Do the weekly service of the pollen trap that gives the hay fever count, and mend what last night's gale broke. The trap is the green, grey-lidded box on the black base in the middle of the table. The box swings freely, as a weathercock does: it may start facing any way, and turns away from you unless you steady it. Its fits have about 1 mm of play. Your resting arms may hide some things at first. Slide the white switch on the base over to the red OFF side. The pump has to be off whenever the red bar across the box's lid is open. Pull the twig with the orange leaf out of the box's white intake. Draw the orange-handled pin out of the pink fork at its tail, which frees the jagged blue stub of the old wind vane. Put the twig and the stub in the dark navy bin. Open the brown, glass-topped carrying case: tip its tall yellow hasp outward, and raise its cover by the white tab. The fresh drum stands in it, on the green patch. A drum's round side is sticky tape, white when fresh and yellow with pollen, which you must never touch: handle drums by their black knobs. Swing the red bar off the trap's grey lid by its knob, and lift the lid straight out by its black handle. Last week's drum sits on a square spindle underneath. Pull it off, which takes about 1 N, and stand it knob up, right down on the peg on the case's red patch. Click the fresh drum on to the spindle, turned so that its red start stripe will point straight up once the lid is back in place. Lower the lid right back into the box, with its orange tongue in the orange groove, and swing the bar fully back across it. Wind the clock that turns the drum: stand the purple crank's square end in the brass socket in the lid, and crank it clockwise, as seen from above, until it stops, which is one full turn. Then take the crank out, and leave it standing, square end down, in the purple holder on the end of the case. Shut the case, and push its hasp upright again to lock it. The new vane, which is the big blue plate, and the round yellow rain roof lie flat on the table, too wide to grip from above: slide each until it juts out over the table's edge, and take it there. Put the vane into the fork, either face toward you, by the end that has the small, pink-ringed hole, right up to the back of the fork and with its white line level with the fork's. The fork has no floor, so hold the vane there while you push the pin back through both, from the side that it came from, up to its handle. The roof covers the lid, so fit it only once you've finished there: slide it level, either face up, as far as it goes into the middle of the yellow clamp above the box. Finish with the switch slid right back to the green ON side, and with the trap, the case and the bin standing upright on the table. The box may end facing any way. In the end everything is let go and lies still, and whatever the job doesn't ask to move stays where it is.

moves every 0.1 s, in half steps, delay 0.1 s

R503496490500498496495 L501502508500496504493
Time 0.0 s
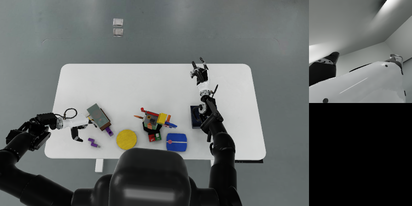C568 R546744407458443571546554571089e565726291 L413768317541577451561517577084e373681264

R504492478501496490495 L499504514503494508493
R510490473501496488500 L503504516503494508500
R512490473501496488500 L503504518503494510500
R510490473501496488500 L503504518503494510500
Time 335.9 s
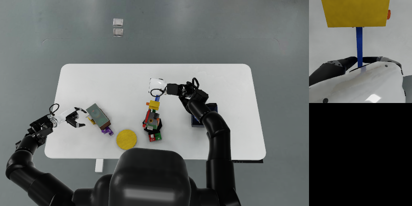C568 R497774377505598520403499525007e552698304 L401781341585552493491527596072e378701269

L508476499506510505500
L512478499509512507500
L516480497511516507500
L518478501511518507500e493492493
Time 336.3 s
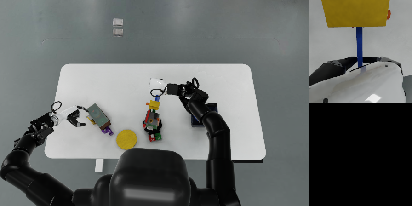C568 R497774377505598520403499525007e552698304 L405777340582556488500521598072e376697268

L512484499509514507500
L513492493507514507500
L517494493511518509500
L524488500513520509500
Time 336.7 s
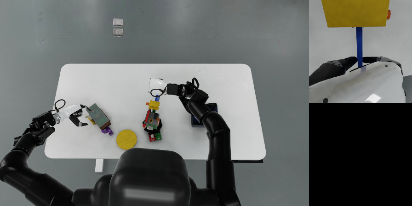C568 R497774377505598520403499525007e552698304 L408774340577561482511515598072e376696268

L524492498513520509495
L526494500513522509495
L524498498511520509500
L526498500513520509500
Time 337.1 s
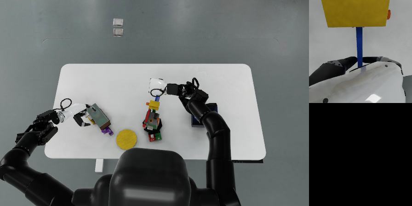C568 R497774377505598520403499525007e552698304 L414773339569568476525507596072e376695269

L528498498513522509500
L528498498511520507500
L528500498513520507500
L528502496513522509500
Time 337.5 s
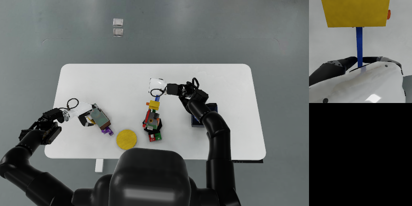C568 R497774377505598520403499525007e552698304 L419773339560575473540501592072e377694270

L526502496511520509500
L528500500513520507494
L528502498513522509494
L528502498511520509500
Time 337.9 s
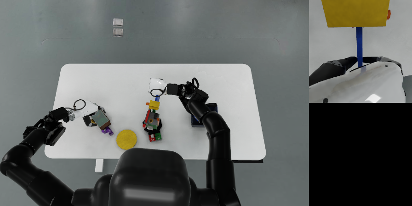C568 R497774377505598520403499525007e552698304 L424774338551581471553497584068e378694272

L528502500513520507500
L528502498515522509500
L526504496511520509500
L528502498511520507495
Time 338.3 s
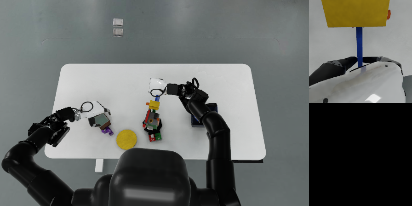C568 R497774377505598520403499525007e552698304 L430775337540587472566494575066e380694274

L528504498513522509495
L528504498513520507500
L528506500513518507500
L526510498511520509500
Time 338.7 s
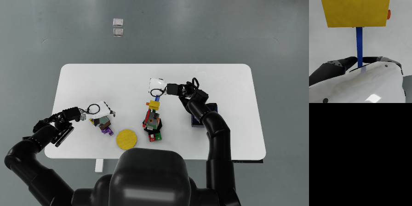C568 R497774377505598520403499525007e552698304 L435776337531592474577492563062e382694277

L528508498511522509500
L528510498513520507500
L526514498511518507500
L526516496509518507500
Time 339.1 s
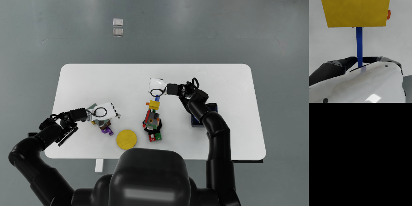C568 R497774377505598520403499525007e552698304 L440779336521595478586493550062e384695279

L520510500508514505500
L516514501508512505500
L514520501508512505500
L518522499508514505500
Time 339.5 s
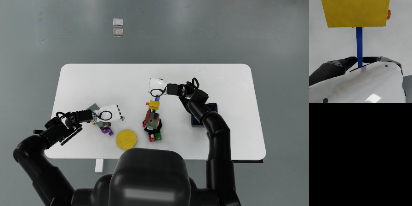C568 R497774377505598520403499525007e552698304 L444782336514597483591494540062e387696282

L518524497506514505500
L514520497504510504500
L510520497504508504500
L510522497504508504500
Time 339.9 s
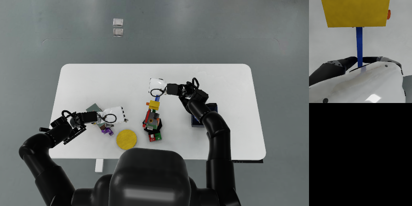C568 R497774377505598520403499525007e552698304 L447786336509599486595495532062e390699284

L510522495504508504500
L508520497504506504500
L508520497502506502500
L508518497502506502500
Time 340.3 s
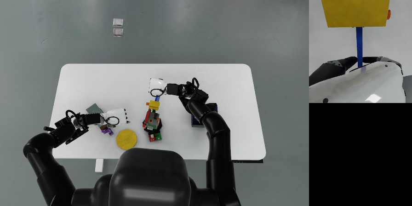C568 R497774377505598520403499525007e552698304 L449789335506599489596497526062e392701285

L506516496502504502500
L502510498
L500510498502502502500
L502512498
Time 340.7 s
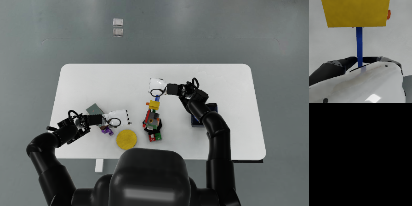C568 R497774377505598520403499525007e552698304 L450792335505599491597498523062e394702286

L504512498500504502500
L502512498
L502512498502502502500
L502512496
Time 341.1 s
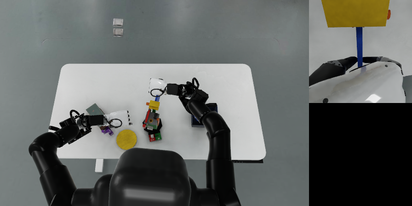C568 R497774377505598520403499525007e552698304 L451793335503600492598499521062e395703287

L502510496500502500500
L502508496
L500508498500502502500
L500508498
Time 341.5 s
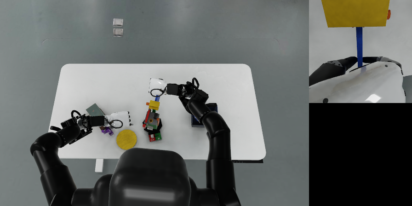C568 R497774377505598520403499525007e552698304 L452795335503600493598499520062e396704287

L500508498502502500500
L500508498
L498510498
L500508498500502502500
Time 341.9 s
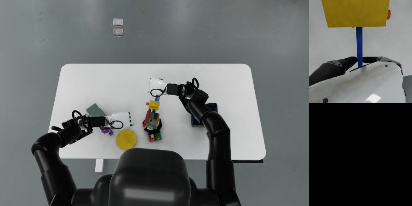C568 R497774377505598520403499525007e552698304 L452796335502600494598499518062e396705287

L500508498
L500508498
L500508498502502502500
L500506498
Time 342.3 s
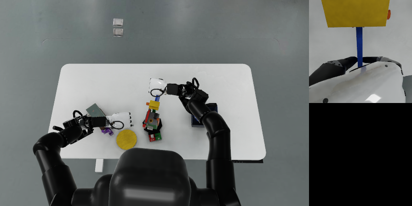C568 R497774377505598520403499525007e552698304 L452797335501600494599500517062e397706288

hold
hold
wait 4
L498512498
L498524500
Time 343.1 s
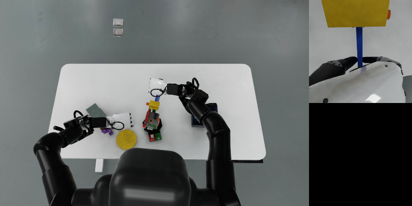C568 R497774377505598520403499525007e552698304 L452798335501600495599500516061e398706288

L500532498
L504524496
L505514484
L506508475
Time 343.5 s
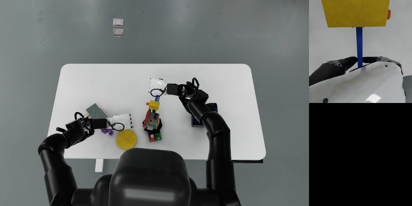C568 R497774377505598520403499525007e552698304 L452803335501600495599500517061e399709287

L502506476
L500502478
L502500474
L504500470
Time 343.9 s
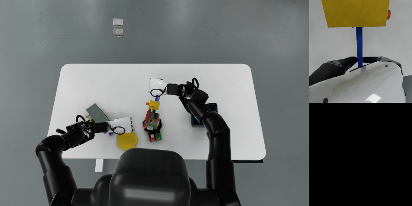C568 R497774377505598520403499525007e552698304 L453803330501600495599500516061e398709286

L500500474
L500500476e496484504
L502500474e499482506
L508494477
